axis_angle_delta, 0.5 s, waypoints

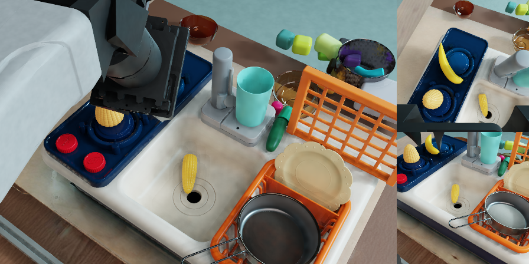R 249 95 132, 48 24 -84, 41 -91 -3, 42. Camera 17 -154 552, 48 34 -81, 58 -81 0

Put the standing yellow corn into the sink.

position: -1.8 7.0 -0.5; rotation: -0.24 0.43 -0.87 18.7; gripper: 5.3
